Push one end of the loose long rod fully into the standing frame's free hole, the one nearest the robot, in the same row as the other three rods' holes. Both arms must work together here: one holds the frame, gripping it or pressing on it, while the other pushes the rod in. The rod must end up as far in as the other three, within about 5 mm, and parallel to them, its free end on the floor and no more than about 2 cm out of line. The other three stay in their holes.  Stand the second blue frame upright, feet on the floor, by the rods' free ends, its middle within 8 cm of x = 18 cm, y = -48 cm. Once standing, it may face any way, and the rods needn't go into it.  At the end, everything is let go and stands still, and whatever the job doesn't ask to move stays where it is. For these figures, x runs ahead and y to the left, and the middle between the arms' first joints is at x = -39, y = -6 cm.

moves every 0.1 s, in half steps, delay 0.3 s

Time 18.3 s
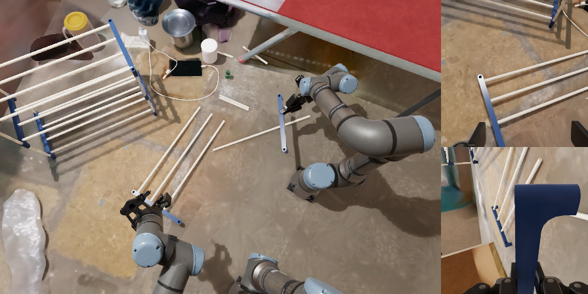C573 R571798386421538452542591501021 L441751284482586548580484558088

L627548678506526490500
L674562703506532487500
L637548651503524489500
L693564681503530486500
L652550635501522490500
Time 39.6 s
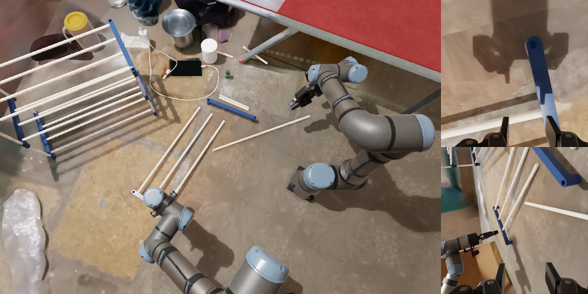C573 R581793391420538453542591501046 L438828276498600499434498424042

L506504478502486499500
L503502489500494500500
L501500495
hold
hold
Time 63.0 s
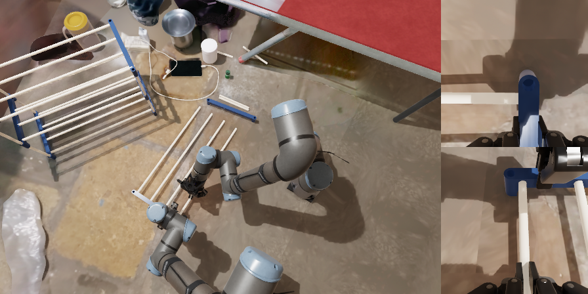C573 R463839291472584454415500552011 L440840268500600500447500415021

R500498500500500500526 L500498500500500500523
R500486500500500500526 L500486500500500500523
R500474500500500500526 L500474500500500500523
R500462500500500500515 L500462500500500500518
R500454500 L498456501
R500450500 L498452501
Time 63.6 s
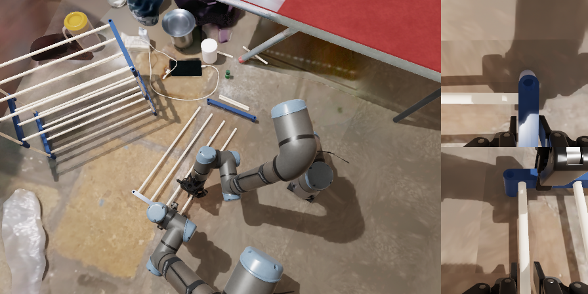C573 R463839291472584454415500552035 L441839268500600500447500415042

R500448500 L498450501
R500448500 L498450501
R500456500 L498456501
R500468500 L498468501
R500480500 L498480501
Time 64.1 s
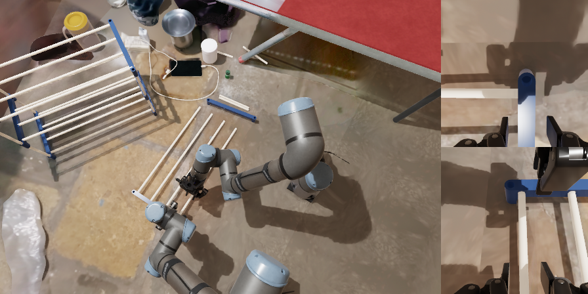C573 R463832291472584454415500552036 L441833268500600500447500415044

R500488500 L498488501
R500492500 L498494501
R500496500
R500498500
hold
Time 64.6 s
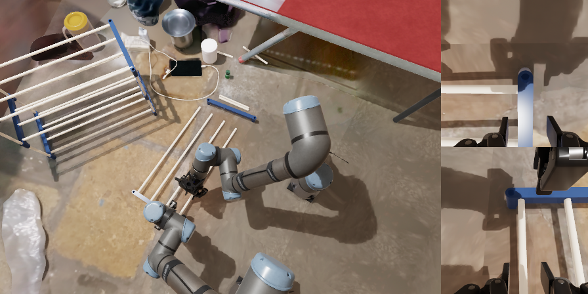C573 R463828291472584454415500552036 L441829268500600500447500415044

hold
hold
hold
hold
hold
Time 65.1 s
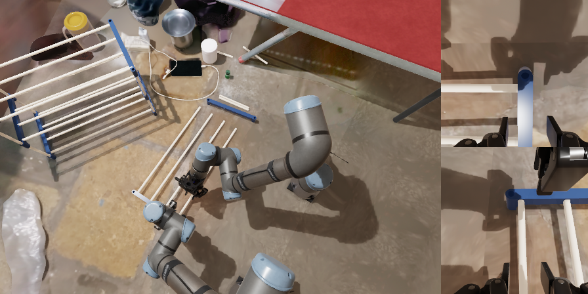C573 R463828291472584454415500552036 L440828268500600500447500415044

hold
hold
hold
hold
hold
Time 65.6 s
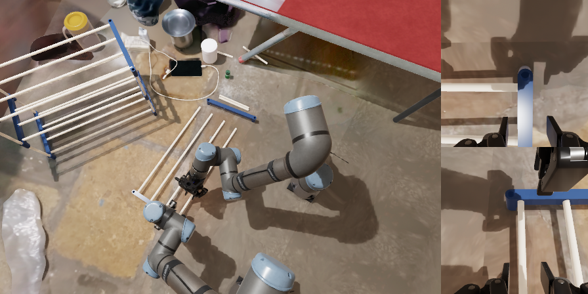C573 R463828291472584454415500552036 L440828268500600500447500415044

hold
hold
hold
hold
hold
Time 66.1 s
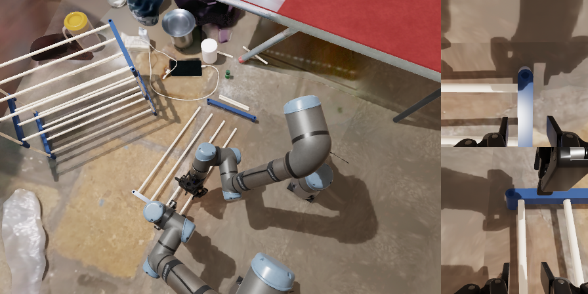C573 R463828291472584454415500552036 L440829268500600500447500415044

done
